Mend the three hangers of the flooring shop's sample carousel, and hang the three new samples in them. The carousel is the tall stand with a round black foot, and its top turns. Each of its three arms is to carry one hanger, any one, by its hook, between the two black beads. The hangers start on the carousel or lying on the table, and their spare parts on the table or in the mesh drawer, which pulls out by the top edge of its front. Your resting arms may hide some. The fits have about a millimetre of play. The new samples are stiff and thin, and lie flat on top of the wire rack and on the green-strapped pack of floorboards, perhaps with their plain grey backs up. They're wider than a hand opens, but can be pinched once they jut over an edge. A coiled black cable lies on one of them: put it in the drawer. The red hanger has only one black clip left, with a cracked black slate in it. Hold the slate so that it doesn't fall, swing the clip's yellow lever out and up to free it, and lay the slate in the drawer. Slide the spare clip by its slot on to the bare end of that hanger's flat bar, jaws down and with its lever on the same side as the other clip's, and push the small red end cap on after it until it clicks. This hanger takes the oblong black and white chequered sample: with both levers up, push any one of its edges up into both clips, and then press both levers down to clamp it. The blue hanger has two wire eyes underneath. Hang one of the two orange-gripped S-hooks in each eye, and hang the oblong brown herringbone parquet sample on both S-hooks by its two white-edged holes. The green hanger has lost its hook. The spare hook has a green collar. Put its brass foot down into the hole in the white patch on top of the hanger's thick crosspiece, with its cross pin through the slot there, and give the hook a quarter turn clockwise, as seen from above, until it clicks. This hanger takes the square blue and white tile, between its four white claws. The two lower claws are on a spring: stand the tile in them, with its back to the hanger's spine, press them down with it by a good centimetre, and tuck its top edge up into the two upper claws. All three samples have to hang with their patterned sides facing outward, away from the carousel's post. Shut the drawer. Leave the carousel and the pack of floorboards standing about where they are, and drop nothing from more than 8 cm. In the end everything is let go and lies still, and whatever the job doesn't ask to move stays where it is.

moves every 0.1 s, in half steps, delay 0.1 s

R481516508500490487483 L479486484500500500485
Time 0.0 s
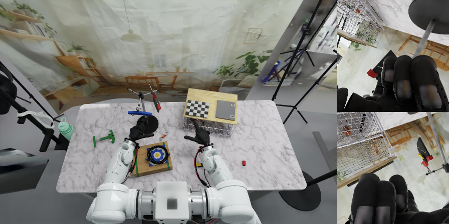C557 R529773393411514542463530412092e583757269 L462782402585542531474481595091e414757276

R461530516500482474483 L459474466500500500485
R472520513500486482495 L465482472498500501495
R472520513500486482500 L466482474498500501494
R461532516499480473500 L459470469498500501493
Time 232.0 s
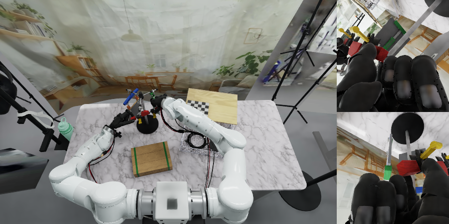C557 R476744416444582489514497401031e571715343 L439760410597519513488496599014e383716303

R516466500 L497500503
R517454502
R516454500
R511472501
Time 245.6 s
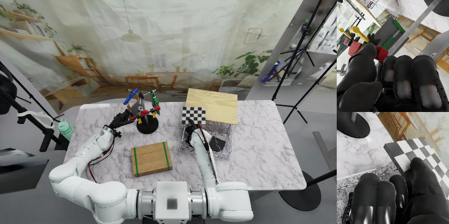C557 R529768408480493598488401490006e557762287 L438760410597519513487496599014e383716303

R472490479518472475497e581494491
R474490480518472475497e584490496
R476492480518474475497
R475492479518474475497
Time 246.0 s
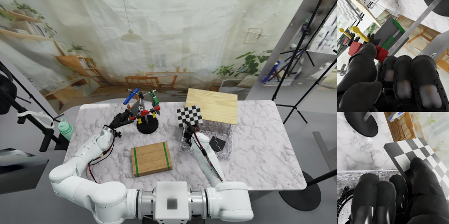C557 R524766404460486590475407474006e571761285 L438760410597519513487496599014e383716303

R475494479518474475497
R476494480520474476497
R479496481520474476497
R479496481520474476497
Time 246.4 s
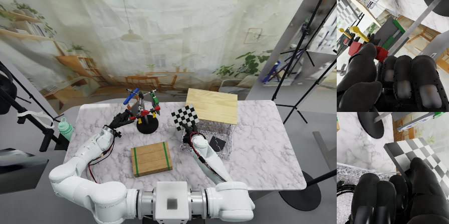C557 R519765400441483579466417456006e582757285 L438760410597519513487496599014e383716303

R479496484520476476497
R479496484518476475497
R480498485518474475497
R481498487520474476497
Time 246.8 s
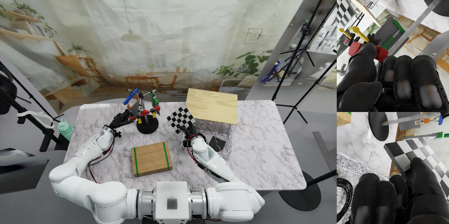C557 R515765397425485564462431439006e592752287 L438760410597519513487496599014e383716303

R481500490520474476497
R481502490518474475497
R482502491518476475497
R481504492518476475497
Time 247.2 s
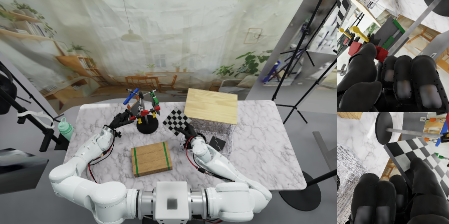C557 R511765394413491548464447424006e598747292 L438760410597519513487496599014e383716303

R481506495518474475497
R482504497518474475497
R483506498517476476497
R479506499517476476497
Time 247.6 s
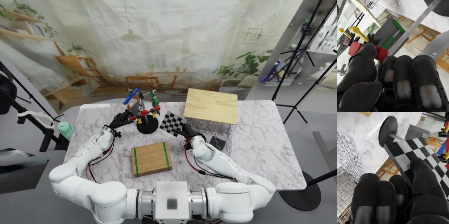C557 R506767393405503530471463412006e602742297 L438760410597519513487496599014e383716303

R478508502517476476497
R478510505517474476497
R478512510515474475497
R474514513516476472497
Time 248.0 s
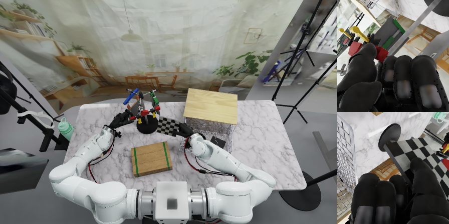C557 R501770393402518513483478404006e602739304 L438760410597519513487496599014e383716303

R470514517514476473497
R467514516513474474497
R465518526513476474497
R460522530511476473497
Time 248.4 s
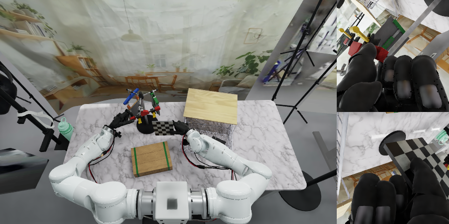C557 R495774397407536498498490401006e597736313 L438760410597519513487496599014e383716303

R455526537510478474497
R454528545508480475497
R465522539505486481497
R470514540503490485497
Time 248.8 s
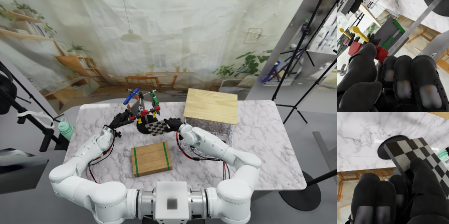C557 R486780403416552488511494401006e588734324 L438760410597519513487496599014e383716303

R474510541503492487497
R476506537502492490497
R483506529502494493497
R490500526e473502511
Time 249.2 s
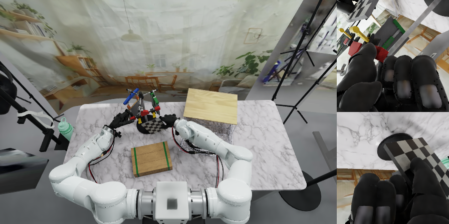C557 R481782410421558484516494401006e581733330 L438760410597519513487496599014e383716303

R495496522
R496492521
R497494518
R495492517
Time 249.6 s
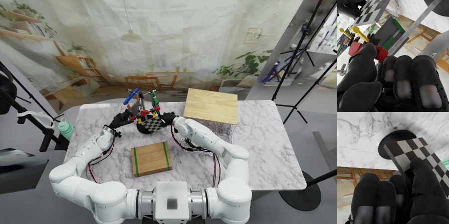C557 R480782414421559483517494402006e577733331 L438760410597519513487496599014e383716303

R495492517
R495492517
R497494513
R498494507
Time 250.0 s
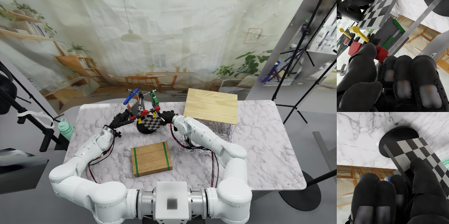C557 R480782416421559483516494402006e575732333 L438760410597519513487496599014e383716303

R500494503
R500494503
R500496503
hold
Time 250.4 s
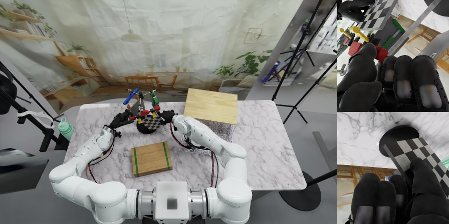C557 R480781416421559483516494402006e575732333 L438760410597519513487496599014e383716303

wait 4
R497488503499502498498
R494478502
R490472500
R490476500
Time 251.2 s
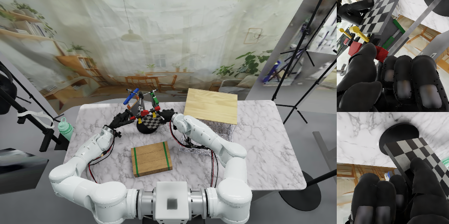C557 R479778417421559484515494401006e575731334 L438760410597519513487496599014e383716303

R492478499
R492478499
R490476498
R492478499
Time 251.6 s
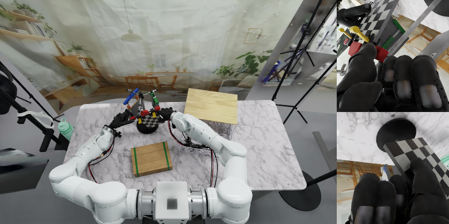C557 R477774417421559484515494401006e575730334 L438760410597519513487496599014e383716303

R494488499
R500500500
hold
hold
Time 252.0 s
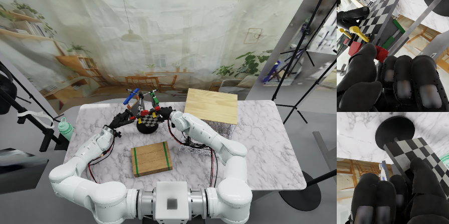C557 R477772417421559484515494401006e575729335 L438760410597519513487496599014e383716303

hold
hold
L500500500500500500524
L500500500500500500524
L500500500500500500516
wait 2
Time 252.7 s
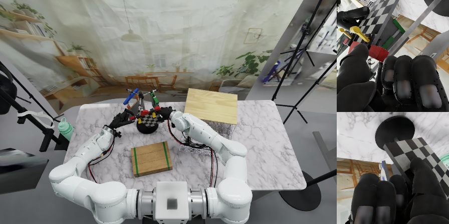C557 R477772417421559484515494401006e575729335 L438760410597519513487496599032e382715302

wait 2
L472490494
L444480489
L448484493
L478482489500498500515
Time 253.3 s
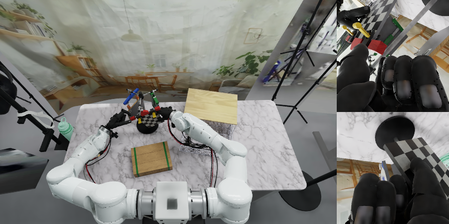C557 R477772417421559484515494401006e575729335 L431758408597519514487497599032e381713300

L499480480500500500515
L506478472500500500519
L512478467502500499514
L520486461502500499517
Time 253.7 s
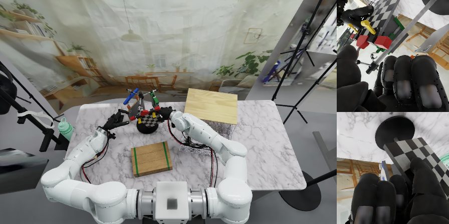C557 R477772417421559484515494401006e575729335 L432754403597519514487497599058e378710296

L522496457500500500512
L526506456500502500516
L529514456499502498512
L533522458497500500514
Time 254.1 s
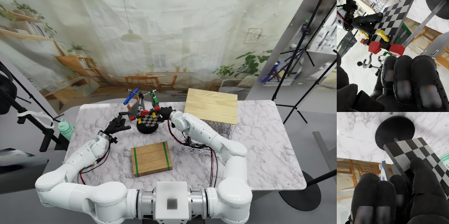C557 R477772417421559484515494401006e575729335 L437754395597519513487496599080e376708292

L535528461497500500510
L523518474499500498505
L519520482
L520520484
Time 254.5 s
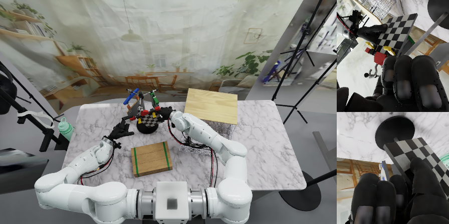C557 R477772417421559484515494401006e575729335 L442758390597519514486496599089e376708290

L523522481
L519518485
L517514489
L512512490
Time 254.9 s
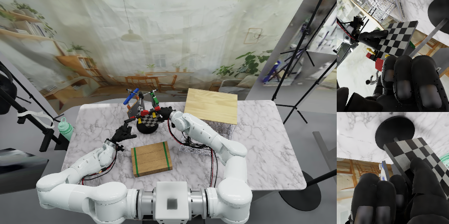C557 R477772417421559484515494401005e575729335 L445762387597519514487496599089e377709291

L511510491
L511512491
L514510491
L511510491
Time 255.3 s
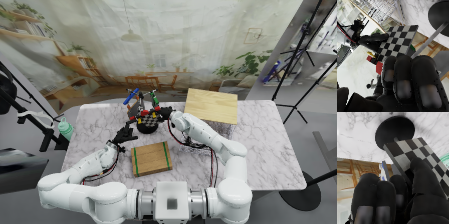C557 R477772417421559484515494401005e575729335 L447764386597519514487497599089e377710291

L506504495
L503502497
hold
hold
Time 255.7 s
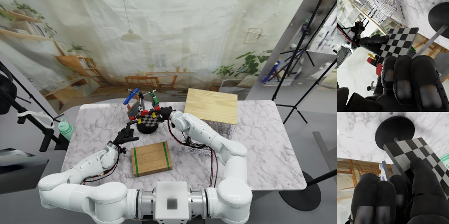C557 R477772417421559484515494401005e575729335 L448764385597519514487497599089e378712292

L503516510
L506532523
L509534514
L510528500
L509528495
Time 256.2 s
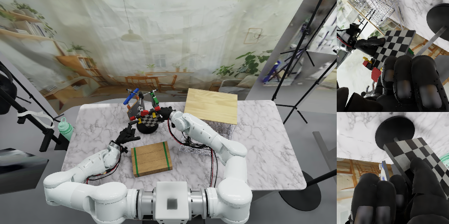C557 R477772417421559484515494401005e575729335 L450770388597519514487496599089e379715295

L509530498
L510530502
L509532505
L508528509
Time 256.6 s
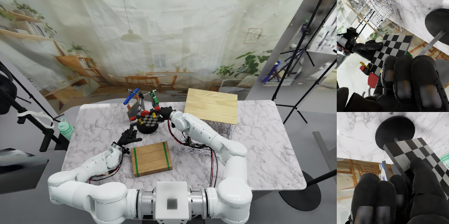C557 R477772417421559484515494401005e575729335 L451774389597518514487496599089e381719296

L504524512
L509502482
L515484452
L537458473
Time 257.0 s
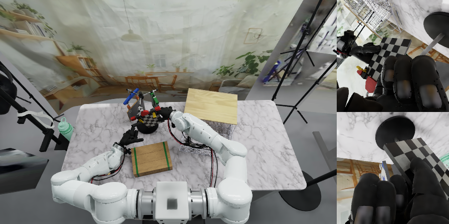C557 R477772417421559484515494401005e575729335 L454775386597519514487496599090e382720297

L554442513
L566426534
L567424535
L562440529
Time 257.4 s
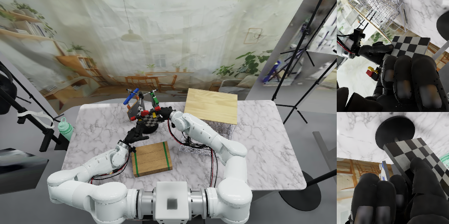C557 R477772417421559484515494401005e575729335 L465764390597520514486498599090e381717298

L556454524
L536488509
L522508498e510522502
L512526498e510524500
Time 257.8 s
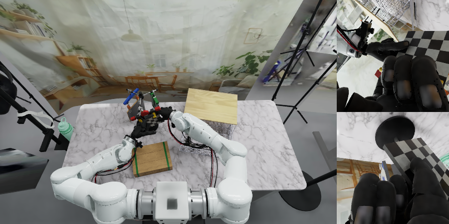C557 R477772417421559484515494401005e575729335 L473760392597519513487496599090e383719301

L510530500
L508528504
L508530507
L506528511
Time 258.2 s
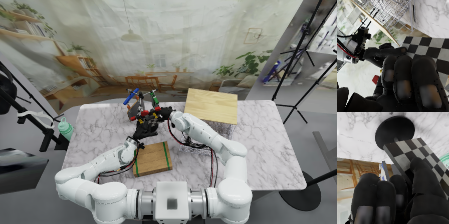C557 R477772417421559484516494401005e575729335 L475765393597518514487496599090e385723302

L506526513
L503514497
L503504482
L501502476
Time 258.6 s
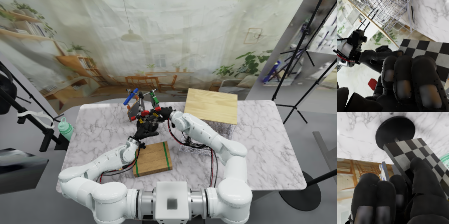C557 R477772417421559484515494401005e575729335 L476767393597518514487497599090e387725303

L499498480
L497496484
L499496486
L500498484
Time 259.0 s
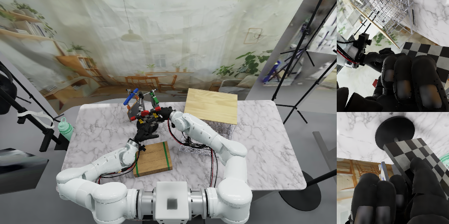C557 R477772417421559484515494401005e575729335 L476767390597518513487497599090e385724301

L500498484
L500500490
hold
hold
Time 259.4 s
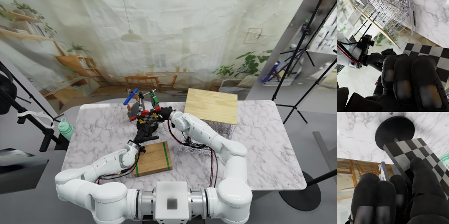C557 R477772417421559484515494401005e574730334 L477766388597518513487497599090e384723299

hold
R479508496500506513498 L480500478501500502500
R461516493500510528498 L461500455503500503500
R468520490498506523498 L467504462
R477518493497508518498 L458504493504500502500
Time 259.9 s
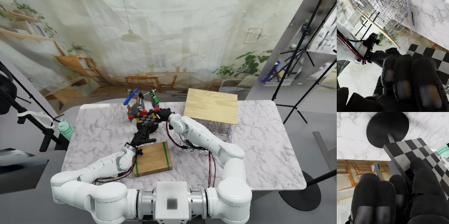C557 R471775415414549487512496401005e571734332 L471767382597520514487495599090e382720296

R473510499498510523498 L442500514511500501500
R465518492497508525498 L424504523514498501500
R468520492497508525498 L422498522511498501500
R468520492496510524498 L423496519510496502500
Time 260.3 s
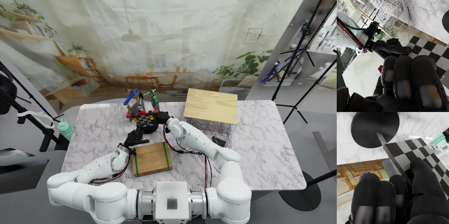C557 R465777415406533492507497400005e566740329 L459767384597518514488488598090e380717294

R467520494498510523498 L423494519511494504500
R481512495499504514525 L425490515508494507500
R496508498498502504525 L425486509502492509500
R505504503500502500514 L425482506503492510500
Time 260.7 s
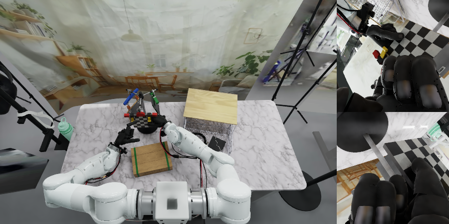C557 R460778414403523496504497400023e563743326 L444765386596522520484483597090e378713291

R524494501 L427478502500492513500
R545482502 L426476501497490515500
R558478505 L428472500497490515500
R558482492500504497505 L429472498495490517500
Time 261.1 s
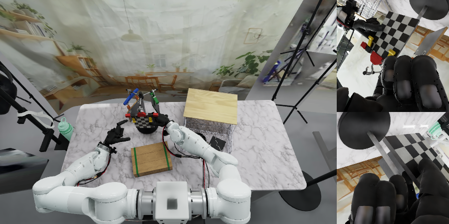C557 R467775414403523496503497400024e568743325 L429762386592531525480483596090e375705285

R558488479499508493505 L429472498494488518500
R557492472499508493500 L431470497494488518500
R558494463499510493514 L460478499497492513500
R560498456500514490514 L487488503
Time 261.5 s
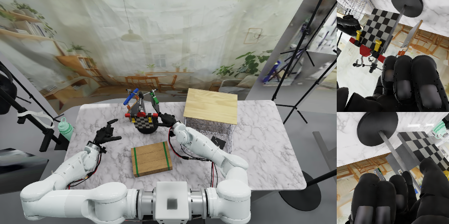C557 R479773409404528502496497400034e580743320 L417758385585543530474484595090e373697280

R553500457500512490507e549508455 L501494502
R549500455501510492500e545506453 L501496502
R555502453499512493500 L501496502
R558506451500512490500 L500496503
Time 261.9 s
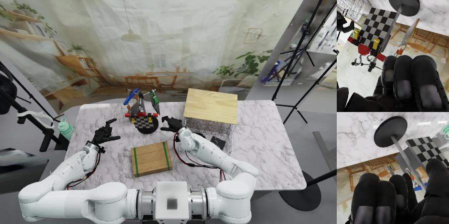C557 R489773401407534511487498401040e590743312 L417757385585543530474484595090e373696279

R538504467499506493500 L500496503
R535504467501506494509
R550506460502510493509
R536510468501506494505
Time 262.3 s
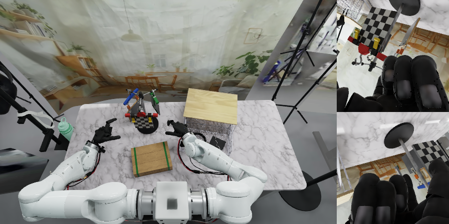C557 R498773393409539517481500402048e597742305 L417757385585543530474484595090e373696279

R535510467501506494510
R546510458502510493509
R538514464499506493500
R535514461501504494500
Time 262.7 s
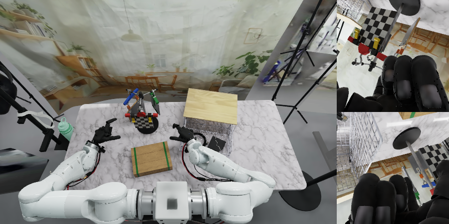C557 R505775386412542522476501403056e604739298 L417757385585543530474484595090e373696279

R546516455502506493500
R554524446501508492500
R532516466499506496500
R523514474500502497517
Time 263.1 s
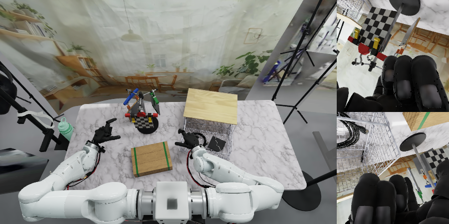C557 R513777378415545526472503404056e609736292 L417757385585543530474484595090e373696279

R525512474503502497517
R540524460501504494508
R545530451501506494500
R548534445501506494500e522478454
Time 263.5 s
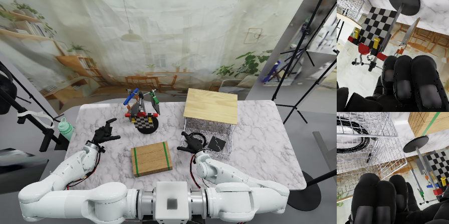C557 R520780372416546530470507405073e612733286 L417757385585543530474484595090e373696279

R531526462
R521520475497502497517
R522516480500502497517
R535530467499502496508
